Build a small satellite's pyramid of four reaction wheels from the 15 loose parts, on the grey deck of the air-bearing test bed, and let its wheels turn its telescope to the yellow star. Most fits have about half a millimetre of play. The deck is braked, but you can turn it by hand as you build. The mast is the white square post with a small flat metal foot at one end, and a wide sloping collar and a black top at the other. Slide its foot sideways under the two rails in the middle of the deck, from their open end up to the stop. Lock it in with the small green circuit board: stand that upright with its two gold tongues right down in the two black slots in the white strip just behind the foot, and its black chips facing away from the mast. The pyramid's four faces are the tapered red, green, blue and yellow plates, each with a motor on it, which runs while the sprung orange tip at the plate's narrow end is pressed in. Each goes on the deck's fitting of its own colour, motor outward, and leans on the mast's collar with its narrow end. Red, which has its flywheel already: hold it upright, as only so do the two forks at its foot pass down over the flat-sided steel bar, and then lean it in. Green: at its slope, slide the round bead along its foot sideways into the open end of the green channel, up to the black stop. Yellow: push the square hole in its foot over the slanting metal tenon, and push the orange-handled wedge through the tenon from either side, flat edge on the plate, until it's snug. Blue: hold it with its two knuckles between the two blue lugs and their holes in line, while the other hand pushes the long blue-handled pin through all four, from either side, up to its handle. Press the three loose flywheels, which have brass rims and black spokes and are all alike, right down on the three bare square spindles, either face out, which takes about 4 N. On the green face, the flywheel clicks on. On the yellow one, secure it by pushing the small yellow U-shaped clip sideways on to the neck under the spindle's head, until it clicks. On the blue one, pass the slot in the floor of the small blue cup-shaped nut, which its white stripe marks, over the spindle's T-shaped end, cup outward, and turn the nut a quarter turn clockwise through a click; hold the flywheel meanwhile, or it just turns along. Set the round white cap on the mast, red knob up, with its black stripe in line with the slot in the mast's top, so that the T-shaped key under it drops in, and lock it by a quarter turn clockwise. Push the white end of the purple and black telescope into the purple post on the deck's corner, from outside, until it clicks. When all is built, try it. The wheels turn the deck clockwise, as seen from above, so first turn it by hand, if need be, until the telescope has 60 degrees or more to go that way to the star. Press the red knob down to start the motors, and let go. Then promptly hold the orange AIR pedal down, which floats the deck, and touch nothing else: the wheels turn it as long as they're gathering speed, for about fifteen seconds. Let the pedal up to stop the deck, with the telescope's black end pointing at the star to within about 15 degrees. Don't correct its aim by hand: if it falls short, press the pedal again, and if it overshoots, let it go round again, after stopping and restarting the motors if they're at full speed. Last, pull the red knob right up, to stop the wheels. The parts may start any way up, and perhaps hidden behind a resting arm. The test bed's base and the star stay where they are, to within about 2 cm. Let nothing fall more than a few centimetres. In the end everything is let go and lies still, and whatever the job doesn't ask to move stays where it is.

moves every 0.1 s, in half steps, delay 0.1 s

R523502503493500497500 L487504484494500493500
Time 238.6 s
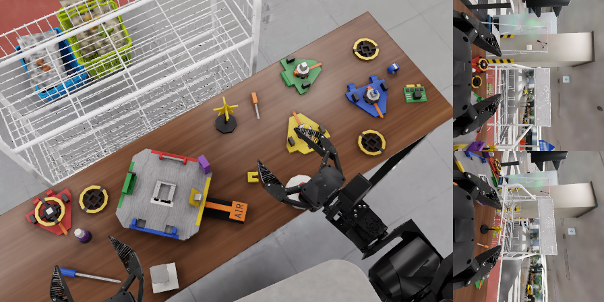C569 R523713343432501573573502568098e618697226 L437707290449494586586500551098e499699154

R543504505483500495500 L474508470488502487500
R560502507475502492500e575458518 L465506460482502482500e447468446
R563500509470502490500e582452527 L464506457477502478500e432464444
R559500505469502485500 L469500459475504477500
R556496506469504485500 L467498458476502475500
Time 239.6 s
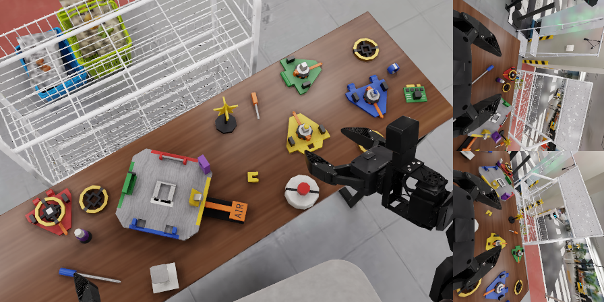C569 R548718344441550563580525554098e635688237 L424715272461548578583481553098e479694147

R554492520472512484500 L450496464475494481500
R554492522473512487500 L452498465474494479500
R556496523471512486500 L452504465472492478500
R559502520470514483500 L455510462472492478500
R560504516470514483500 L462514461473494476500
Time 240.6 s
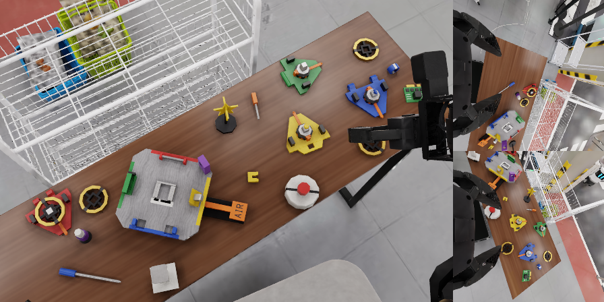C569 R573718348468587538594524525098e648671270 L409717256482586547569477568098e437675152

R522502505493504495500 L489506485493498495500
R520502504495504496500 L486504486493498495500
R517502505495504496500 L490504487495498496500
R518502503494502498500 L488504487494498498500
R518500503494502498500 L492504488495498496500e489476495
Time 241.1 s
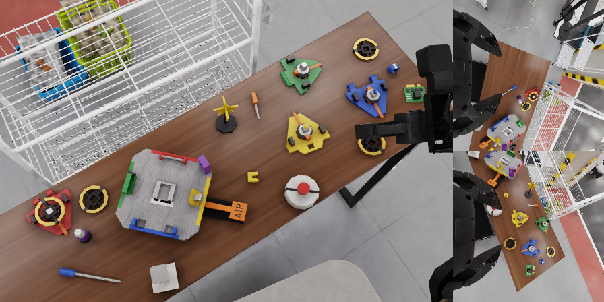C569 R577719348472590534595522521098e649668272 L406718252485589542567478571098e434671153

R516500504 L491504490495498496500e489476495
R509500504 L494504493
L497502497
hold
hold
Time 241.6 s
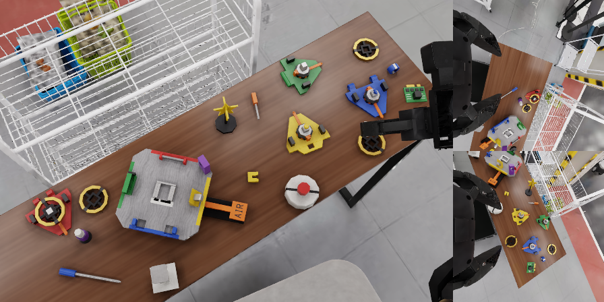C569 R580719349473590533596522520098e650666273 L405718251486591540566478572098e433668152

L501484492
L503466486
L503456486499502502460
L503456486499502502460
L501474492501500503460
L499492497501500503460e501486492
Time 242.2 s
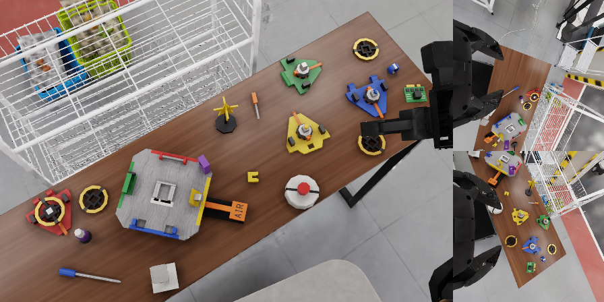C569 R580719349473590533596522520098e650666273 L406710248486591540566479572073e433665151

L501502498500500500460e499486493
L501500498500500500460
L502500501500500500460
L502500501500502500472
L502500501500502500487
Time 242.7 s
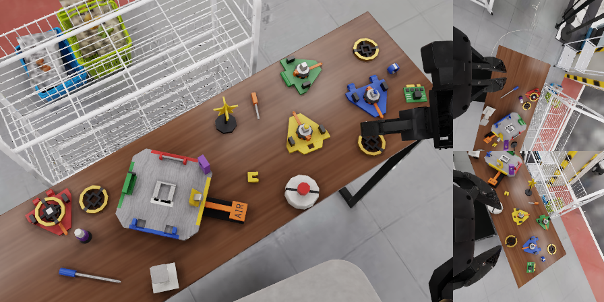C569 R580719349473590533596522520098e650666273 L406710248486591540566479572007e433664150

hold
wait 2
L499500502e499498502
L504502510502502501500e497502503
L510504523504506502500e496506509
L518504535507512503500e492510514
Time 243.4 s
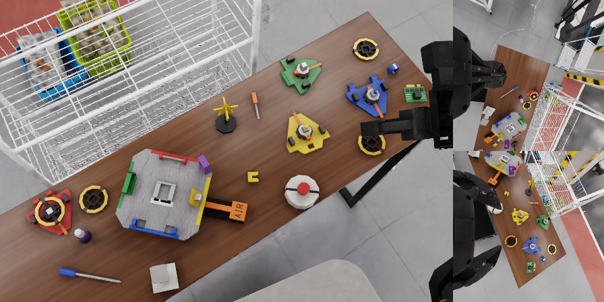C569 R580719349473590533596522520098e650666273 L407710249486590541567478571000e432664150

L524504547509516504500e491512518
L531502556511518505500e489514521
L536502565513522505500e487514527
L545500570515526506500e485514531
L551498575514528508500e484514534
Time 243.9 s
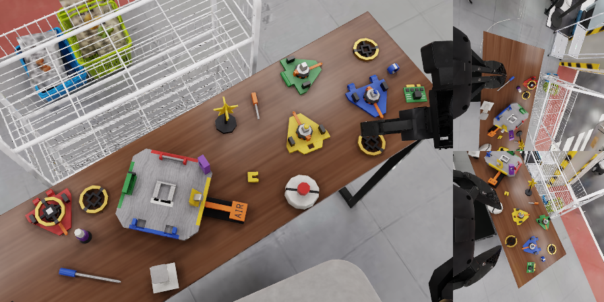C569 R580719349473590533596522520098e650666273 L413711263490585551578475557000e430667156

L557496577515532511500e480512537
L562494580517536511500e479510541
L570492576515538511500e478506543
L574490572514540512500e477502547
L576490568513544516500e476498548
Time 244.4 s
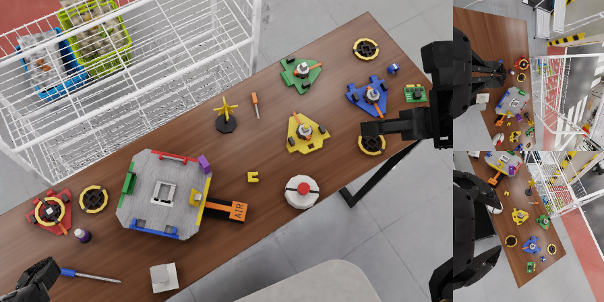C569 R580719349473590533596522520098e650666273 L427710283499576565593477528000e425669165

L577492560512546518500e475494550
L578494552509546519500e478490549
L577496540507546520500e478486549
L569496533504546521500e478480547
L562500523504546523500e478476543
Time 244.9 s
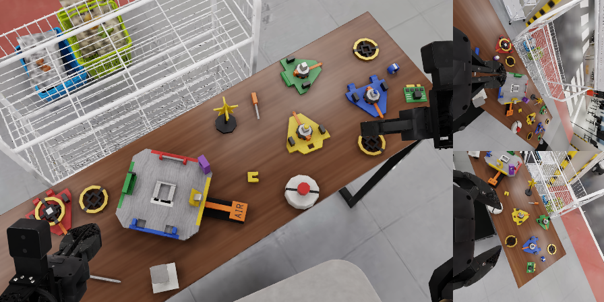C569 R580719349473590533596522520098e650666273 L445709297514572568599493487000e419667177

L553504513501544524500e480472539
L547508502498542525500e482468538
L534508497496540526500e484466534
L523510490493538527500e485464531
L511510485493536527500e487462527
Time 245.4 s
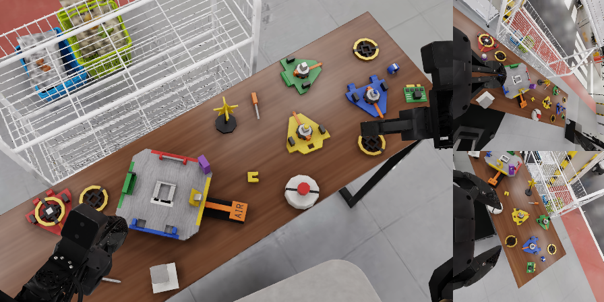C569 R580719349473590533596522520098e650666273 L456711299522576561586514451000e415660187

L502510479491532527500e487460521
L494508478489528526500e490462520
L484506476489524526500e491462518
L478506474488520525500e493462512
L476504473488518523500e494464510
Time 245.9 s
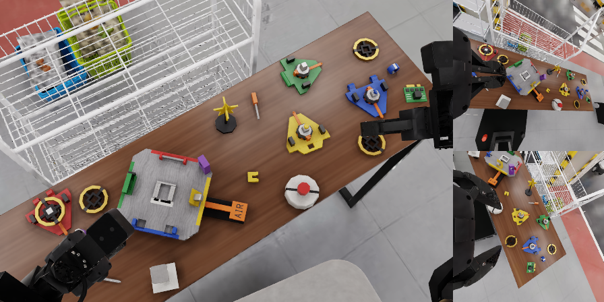C569 R580719349473590533596522520098e650666273 L454713294517586548566526429000e412651192

L476498475489516521500e495468507
L474498474490512520500e497472503
L475496477491510518500e497474501
L477496478491508516500e498476499
L480496481493506512500e498480499
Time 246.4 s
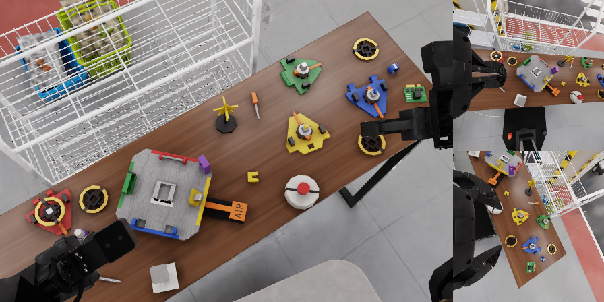C569 R580719349473590533596522520098e650666273 L447713288506592538552530420000e411643193

L485496485494504510500e499484497
L487496488497504507500e501490498
L496498494e499494497
L500500496e500496500
hold
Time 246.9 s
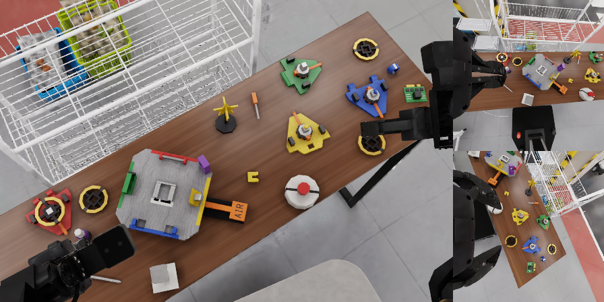C569 R580719349473590533596522520098e650666273 L444712285501594535547530417000e411640193

hold
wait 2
L507500505498508504500
L511500509498516506500
L519502512499526508500
L517502516499532508500
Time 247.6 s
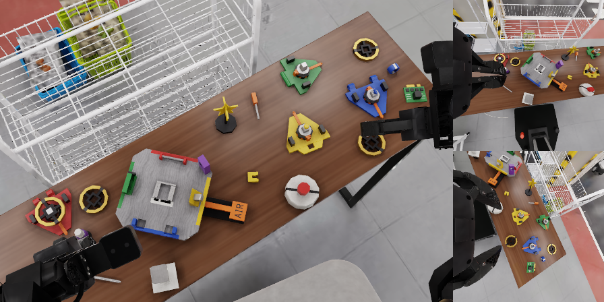C569 R580719349473590533596522520098e650666273 L446712286501594535539531413000e411639194

L521504517499534508500
L518502518500534511500
L521502517498536510500
L518502518498536510500
L516502519500536511500
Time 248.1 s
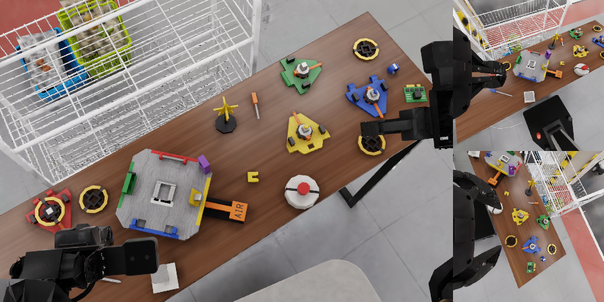C569 R580719349473590533596522520098e650666273 L452712291505594534506533406000e411637196

L518502518500536511500
L519502521501536509500
L519502521501536509500
L516502519500536511500
L518502520502536512500
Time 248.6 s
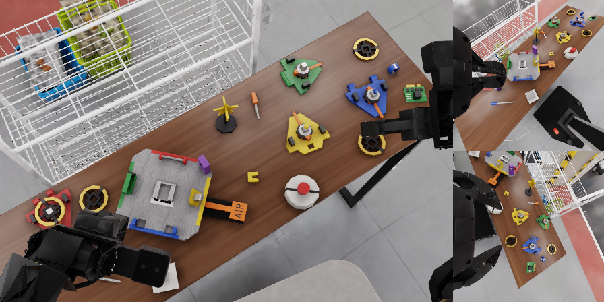C569 R580719349473590533596522520098e650666273 L458712296508594532471533410000e411635201

L517502522503534510500
L517502522501536509500
L516500524503536510500
L518500525503536510500
L521502524503536510500
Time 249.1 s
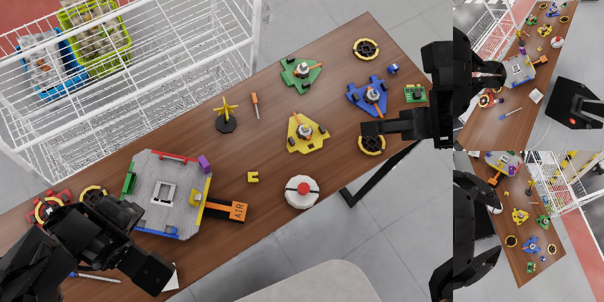C569 R580719349473590533596522520098e650666273 L464712301510595531440531426000e412633209

L518500525504534510500
L518502525503534508500
L520502525503536508500
L517502527504536510500
L520502525504536510500
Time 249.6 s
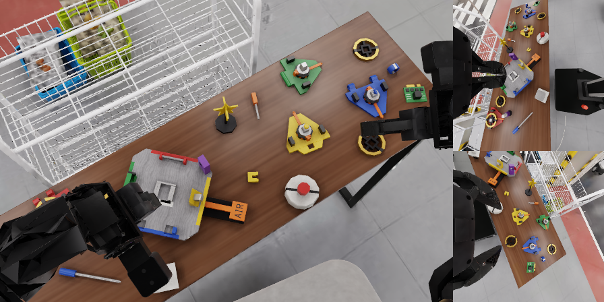C569 R580719349473590533596522520098e650666273 L470713306513594530417527452000e415631219

L520502525503536508500
L520502525505536509500
L521500528505536509500
L525500528505536509500
L522500531505534509500
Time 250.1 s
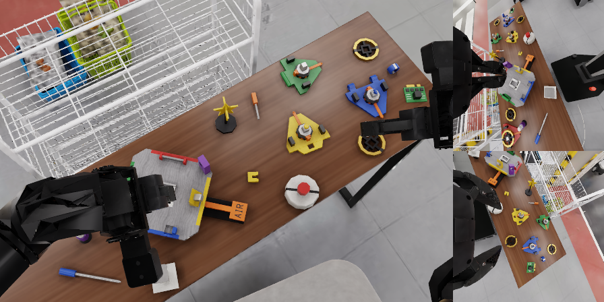C569 R580719349473590533596522520098e650666273 L476714312516595528404521484000e420628230

L523502529505536509500
L525504530507536509500
L526504530506534507500
L529506529506536507500
L528510531506536507500
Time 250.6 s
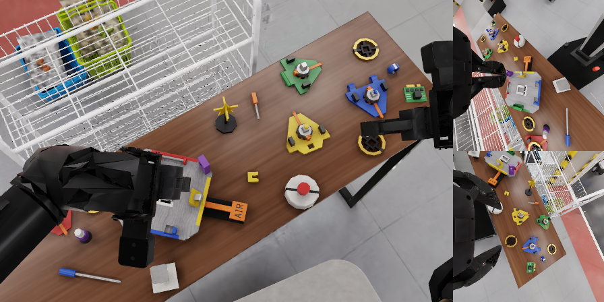C569 R580719349473590533596522520098e650666273 L483715318519594528403514518000e427627241

L532516528506536507500
L530518527506534507500
L528530522506536507500
L523540522508536507500
L522550515506532507500
